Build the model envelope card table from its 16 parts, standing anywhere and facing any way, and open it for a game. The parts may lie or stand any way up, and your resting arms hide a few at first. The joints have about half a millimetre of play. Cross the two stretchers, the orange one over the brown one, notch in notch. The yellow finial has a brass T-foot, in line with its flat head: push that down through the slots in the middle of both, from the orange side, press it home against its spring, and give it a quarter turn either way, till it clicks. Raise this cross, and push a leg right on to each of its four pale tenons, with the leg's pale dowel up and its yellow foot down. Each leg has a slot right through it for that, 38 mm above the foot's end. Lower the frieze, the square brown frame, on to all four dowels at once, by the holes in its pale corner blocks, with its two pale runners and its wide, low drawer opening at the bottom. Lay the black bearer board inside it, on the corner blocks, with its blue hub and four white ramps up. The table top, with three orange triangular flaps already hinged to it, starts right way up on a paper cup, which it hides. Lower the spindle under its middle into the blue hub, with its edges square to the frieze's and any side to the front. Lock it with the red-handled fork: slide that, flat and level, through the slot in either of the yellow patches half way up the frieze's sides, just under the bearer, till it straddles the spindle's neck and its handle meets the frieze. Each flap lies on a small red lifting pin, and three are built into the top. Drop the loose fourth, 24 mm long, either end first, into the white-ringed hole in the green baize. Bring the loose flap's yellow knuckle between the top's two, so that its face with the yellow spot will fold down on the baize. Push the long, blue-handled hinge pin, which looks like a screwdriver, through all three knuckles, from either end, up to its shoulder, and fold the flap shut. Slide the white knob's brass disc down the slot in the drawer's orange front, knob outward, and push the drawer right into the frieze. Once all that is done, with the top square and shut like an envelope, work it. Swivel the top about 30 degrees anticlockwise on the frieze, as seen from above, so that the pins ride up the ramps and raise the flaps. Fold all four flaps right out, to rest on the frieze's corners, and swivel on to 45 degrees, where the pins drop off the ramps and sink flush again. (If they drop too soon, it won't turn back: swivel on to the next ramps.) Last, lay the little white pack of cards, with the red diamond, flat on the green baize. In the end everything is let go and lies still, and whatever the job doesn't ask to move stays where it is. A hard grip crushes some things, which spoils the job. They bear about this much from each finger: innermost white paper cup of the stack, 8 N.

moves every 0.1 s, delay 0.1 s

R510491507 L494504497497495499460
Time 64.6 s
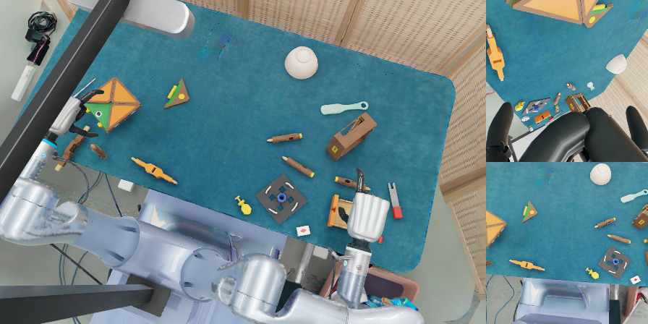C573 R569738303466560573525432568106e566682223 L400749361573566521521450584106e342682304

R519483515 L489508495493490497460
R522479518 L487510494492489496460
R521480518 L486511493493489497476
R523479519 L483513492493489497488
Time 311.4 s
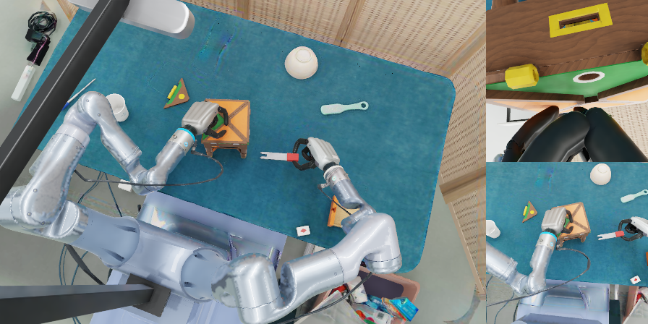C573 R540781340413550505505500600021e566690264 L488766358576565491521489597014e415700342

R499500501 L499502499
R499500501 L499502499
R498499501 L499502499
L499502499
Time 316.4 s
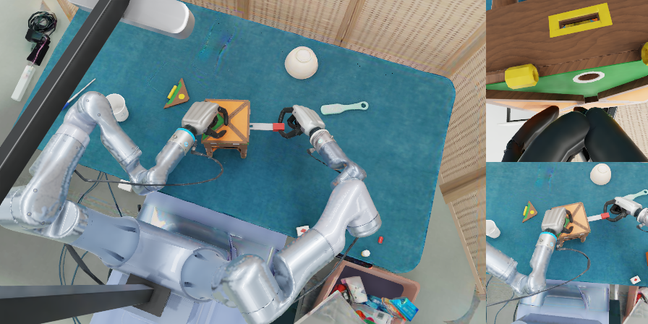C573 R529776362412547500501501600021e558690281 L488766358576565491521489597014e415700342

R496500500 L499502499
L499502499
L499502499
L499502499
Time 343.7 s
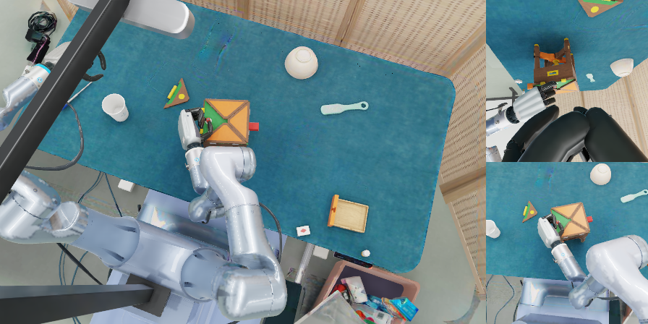C573 R475764364543577547426500567009e496689307 L405738388576565490521489597014e358647317

R500499500501500500517
R500499500501500500517
R500499500501500500510
hold
hold
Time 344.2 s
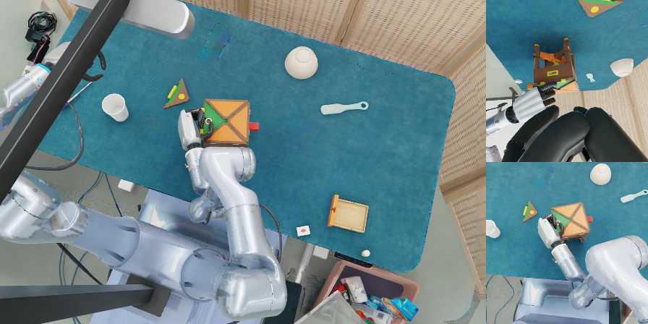C573 R475764364543576548426500567016e496689307 L405738388576565490521489597014e358647317

hold
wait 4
R498490498 L505511505503500508540
R495479495 L510521511506501515540
R502471490499499504500 L517526513505501514530
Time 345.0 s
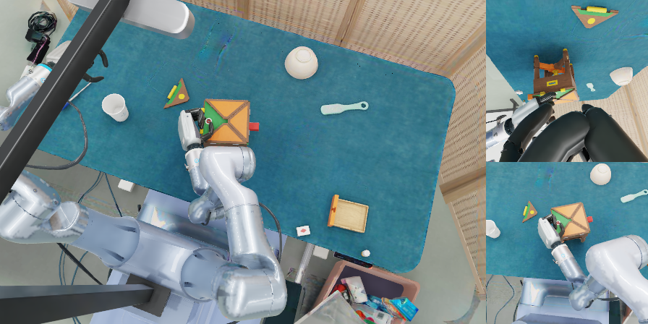C573 R475761363544576548426500567016e497686308 L406742390566575493524487596046e359649320

R512471485498498507500 L516528514504501514513
R515481489499499505500 L513519509502500508507
R519486488499498508500 L513519509502500508500
R524487483497496512500 L511524512504501513500
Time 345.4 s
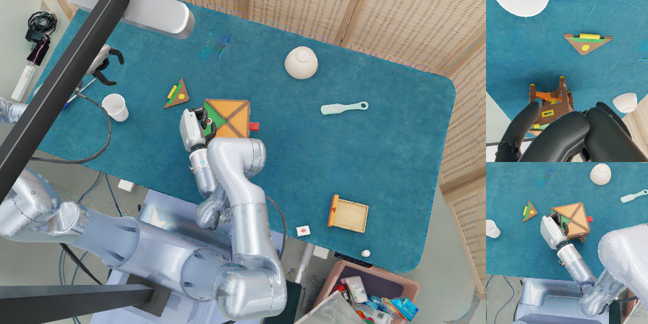C573 R478753357533581548424493564016e504679308 L410751395551586498528486595056e364655329

R528488486498497509500 L514522510502501510500
R526491488498497510500 L514523511502501510500
R525492487497496513500 L513527514504501513500
R524494490498498509500 L514524509502501510500
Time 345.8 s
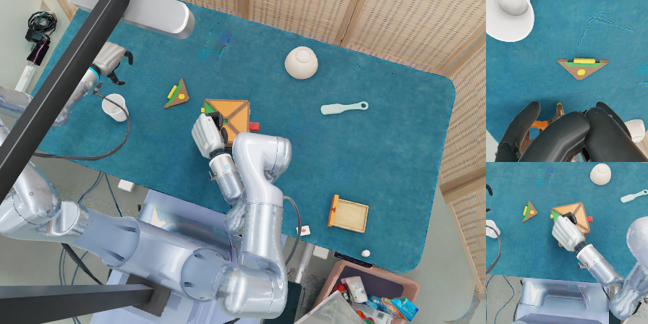C573 R487748351514588546422481560016e516676308 L415761400535594501533487593056e373663337

R522494490498498509500 L514524509502501510500
R519492487497496512500 L514527513503502513500
R521493489498497509500 L515526509502502511500
R519494490498498509500e530495488 L515526508501501511500
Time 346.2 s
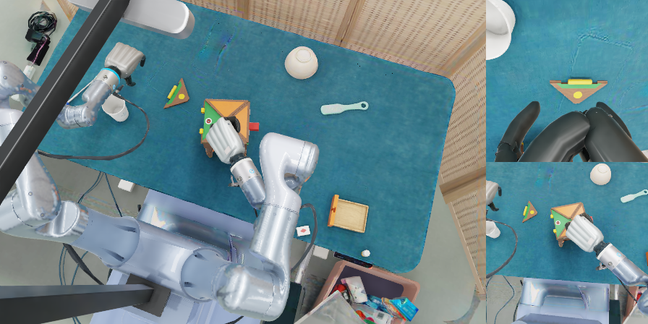C573 R495746347499590543423472557016e528674304 L420771405519598504537489592056e385672344

R517493489498497511500e530496486 L514529510502501513500
R518494490498497510500 L517527508502502511500
R518495491499497509500 L516529506501502511500
R517495492499497510500 L516531506501501512500
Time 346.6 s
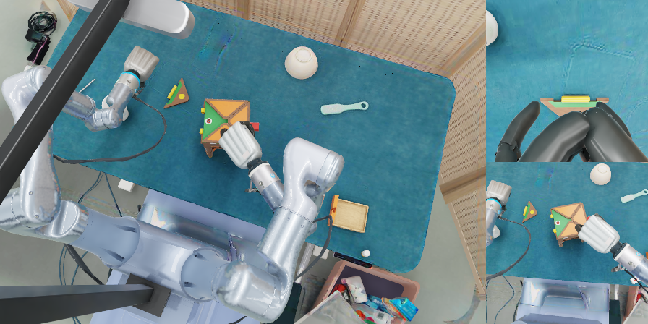C573 R500744342482590540425461554016e538673300 L425781409502600507540493591056e398682346

R517496492498497510500 L519533504500502512500
R517496492498497511500 L520533500500502510500
R517495491498496512500 L520533497500501508500
R515496493499497510500 L517530495500501506500
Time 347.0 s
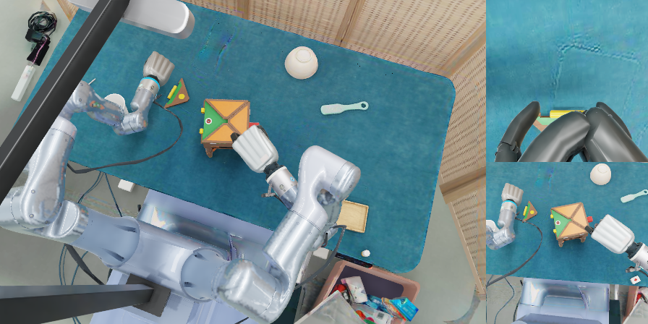C573 R505743338463587534431450552016e545675295 L431793411486599509543498590056e410693344

R517496492499496511500 L510517496
R517496489498495515500e524511479 L503505497
R520497488498495515500e525515475
R520496489498495515500
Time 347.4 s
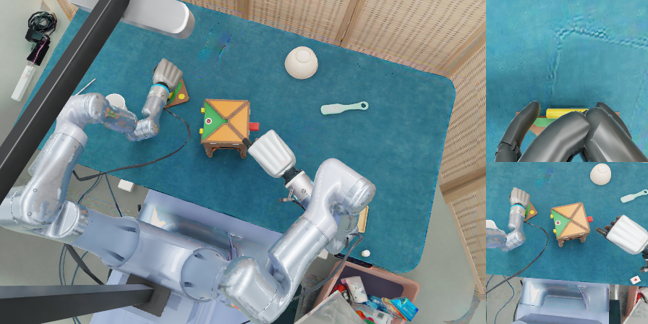C573 R511742333444578527439439550016e552680289 L434797410484598509544499590056e414699342

R518496490498495516500
R516497489498495516500
R515497490498495516500e515527473
R514498490499495516500e514528471
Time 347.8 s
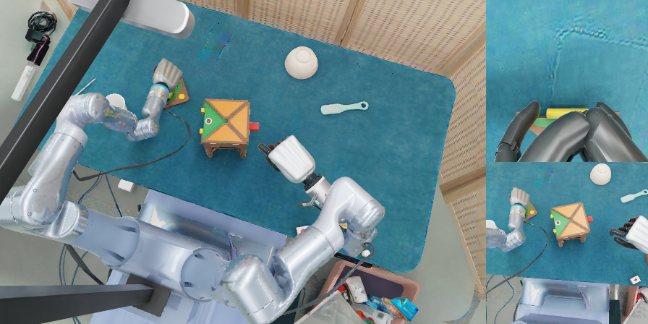C573 R517740328424563518451428549017e558688281 L434797410484598509544499590056e414699342

R511499496500498509500
R508499496500498508500
R507497495499497510500
R508499496500498509500
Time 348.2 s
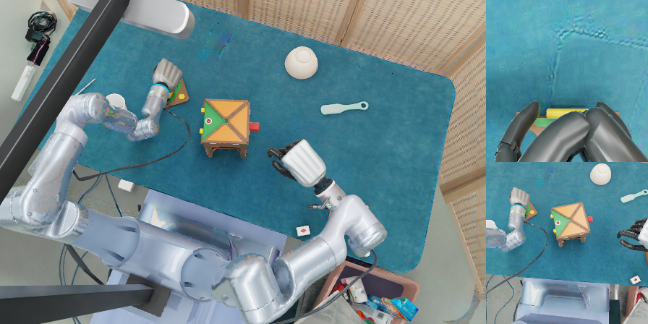C573 R521740325415551513461422549017e561697273 L434797410484598509544499590056e414699342

R506499498500498506500e503514484
R505499498500498505500e502514484
R507498499500499507500
R506498498499498508500
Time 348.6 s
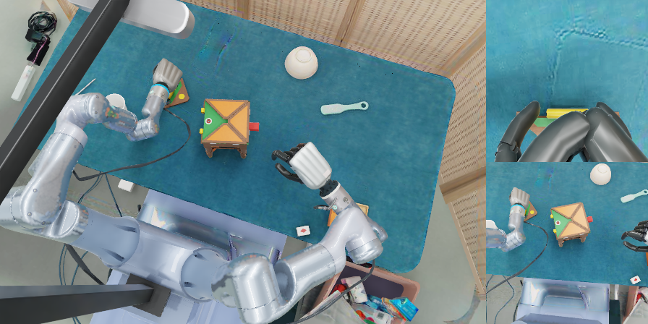C573 R523740324410542508467419549017e560704268 L434797410484598509544499590056e414699342

R506498497499498508500
R505499499501499504500
R502500500
hold
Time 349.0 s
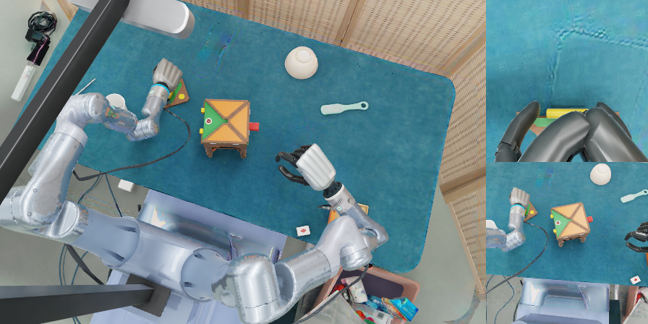C573 R525740323407536506471418549017e558711266 L434797410484598509544499590056e414699342

hold
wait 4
L504506499
L507511497
L508514494
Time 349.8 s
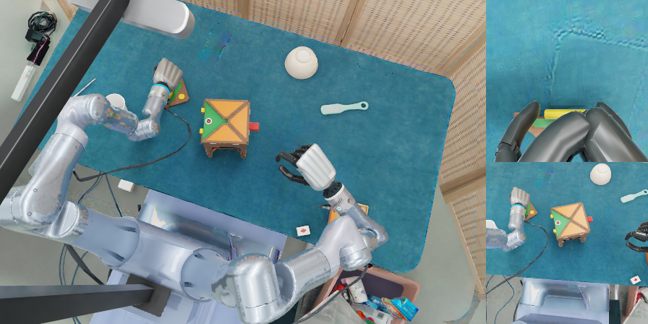C573 R525739323407536506472417549017e558711266 L435799410484598509543499590056e415700341

L505509496
L504507497
L504507498
L505508496
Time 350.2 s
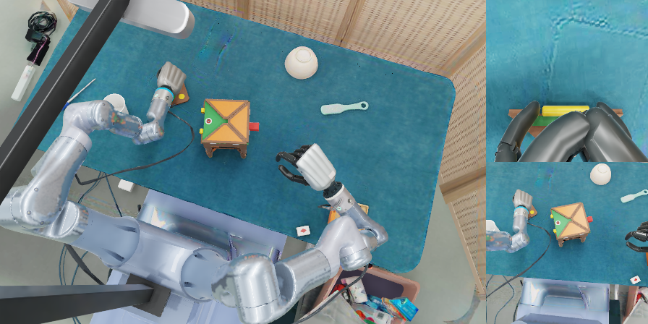C573 R525739323407536506472417549017e558711266 L437802409484598509544499590056e417704340

L503506497
L503506497
L504507497
L503507497
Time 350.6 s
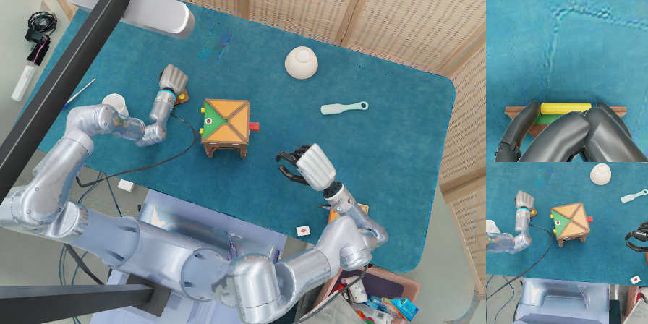C573 R525739323407536506472417549017e558711266 L438804408484598509544499590056e418706338

L502504498
L500502499
L500502499
L501502499
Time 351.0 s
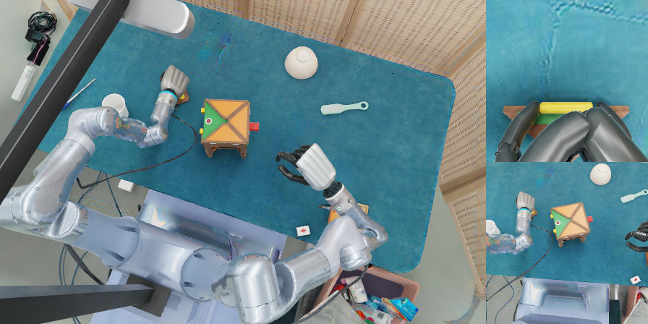C573 R525739323407536506472417549017e558711266 L438804408484598509544499590056e418707338

L501501499
hold
hold
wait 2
L500500500500501500460
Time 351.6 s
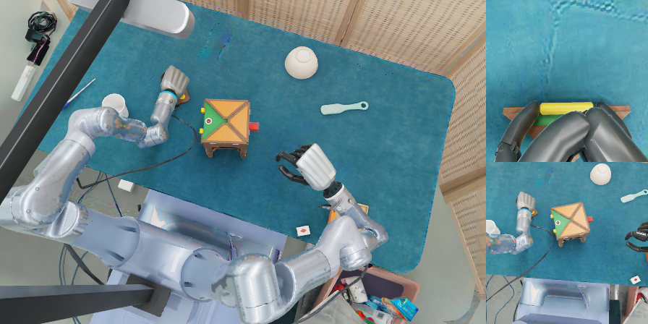C573 R525739323407536506472417549017e558711266 L439805408484598509544499590056e418707338

L500500500500501500460
L499500500500500500460
L499500500500500500460
L499500500500500500460
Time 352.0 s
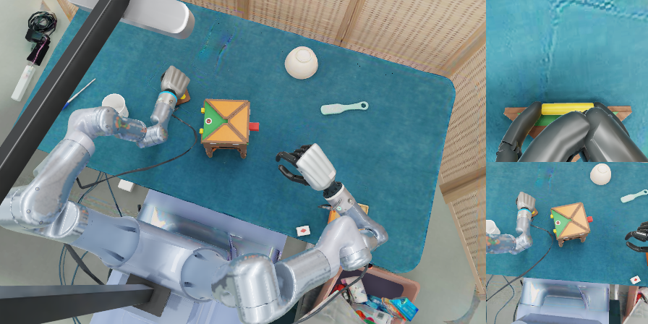C573 R525739323407536506472417549017e558710266 L439805408484598509544499590051e418706338

hold
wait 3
R487497495500500500514 L500488500
R473494489500500500514 L500477500
R478495489497499502508 L501478504
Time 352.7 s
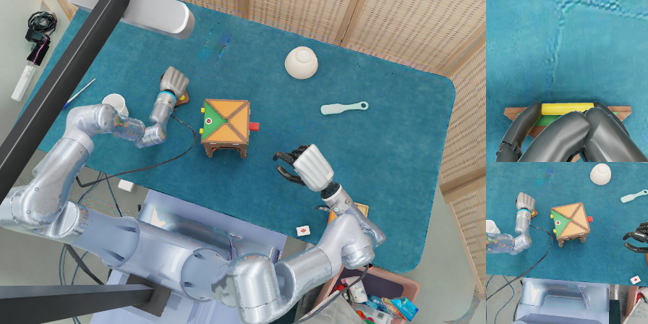C573 R520738321408537508471417547027e559708267 L438801407484598508544500590051e416703340

R483502498497499502500 L498475502503504498490
R482510505e500504497 L495470496503509497490
R482510504e500505494 L492471501504508498490
R493504503 L495471497505510497490
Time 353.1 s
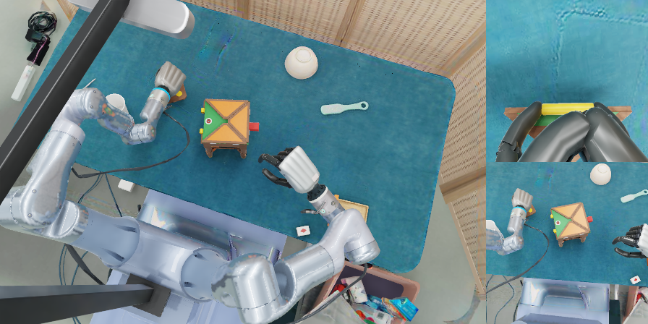C573 R513740322407536506471417548027e560705268 L437791406488599512551495586051e411694344

R498501501 L499471488505515495490
L501469485507518494490
R500502499 L503470484507518494490
L508473480507518494490
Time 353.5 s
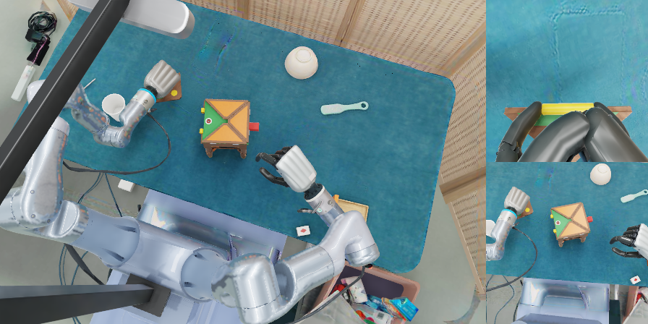C573 R513740322407536507472417548027e560705267 L438780400501598520569485571051e402687346

Re503502491 L510474479507518494490
Re503501490 L513477476507518494490
R502500501 L514478476507518494490
L516479475506518493490
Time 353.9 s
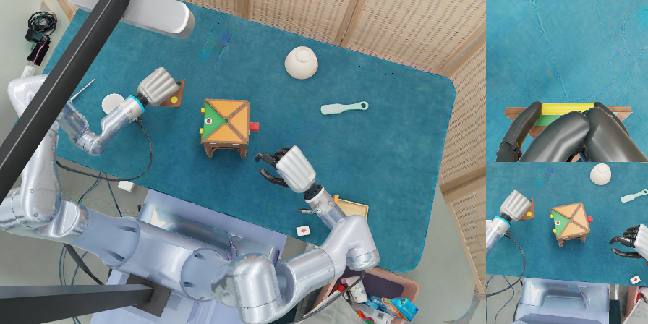C573 R513740322407536507472417549027e561706266 L443771390515595527582472550051e395685346

L517480475506518494490
L510488485504511496490
L512488485504510496490
L516485479505514495490e503504500
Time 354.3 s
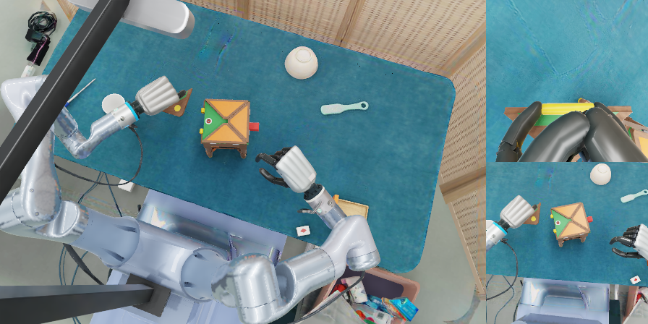C573 R513740322407536507472417549027e561706265 L448765382527592529588464532051e393686346

Re502501492 L514489482504511496490
Re502501492 L515490483504511496490
L520487478505515495490
L516490482504512496490
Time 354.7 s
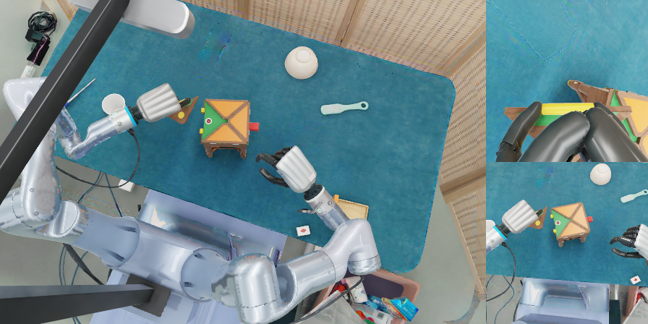C573 R513740322407536507472417549027e561706263 L455760374538588529589457513051e394687346

L516491482504511496490
L521488477505514495490
L518490480504512495490
L518491481504511495490
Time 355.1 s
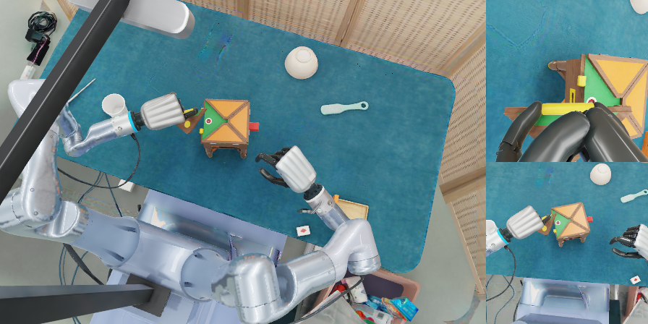C573 R513740322407536507472417549027e561706263 L461756366548584526587452496051e396689345

L521490477505513495490
Re501501494 L519491480504512496490
Re501502493 L520491480504512496490
L524491477505514495490
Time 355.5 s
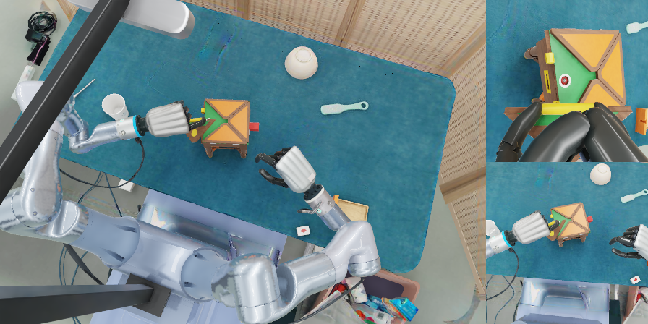C573 R513740322407536507472417549027e562706262 L469753358556580523583448480051e399691345

L521492479504512495490
L521492480504512495490
L525491477504513495490
L523492478504512496490
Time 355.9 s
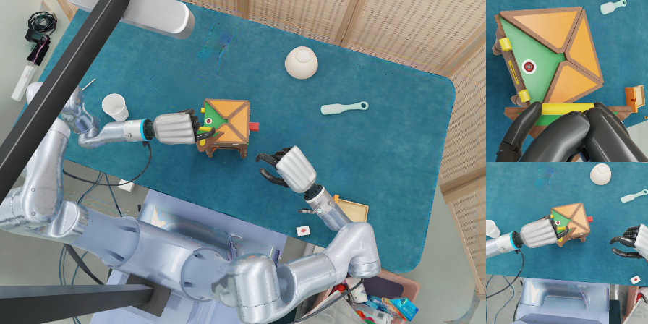C573 R512740322407536507472417549027e562706262 L478750349564575516574444463051e404693345

L524492479504512495490e510504498
L527492477504513495490e511507497
L524494479504512496490
L525495479504512495490
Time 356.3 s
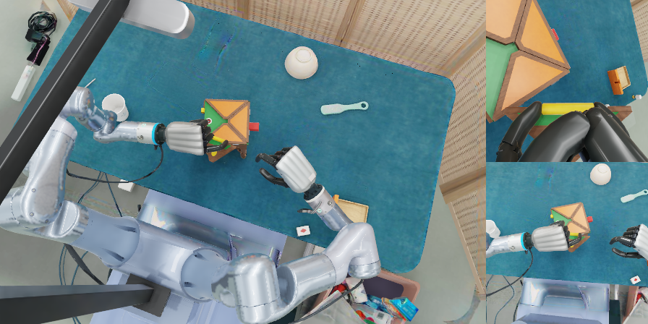C573 R513740322407536507472417549027e562706262 L487748341570570509564443448051e409696344

L526495479504512495490
L525495480504511495490
L516496488503507497490
Re501502494 L513497490502506498490
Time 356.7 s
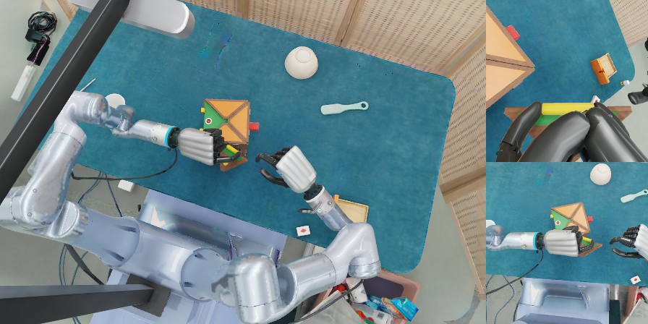C573 R513740322407536507472417549027e562706261 L495747334575566502553442438051e415699342

Re501502494 L513497490502506498490
L513498490502505497490
L511498492501504497490
L509498494501504498490
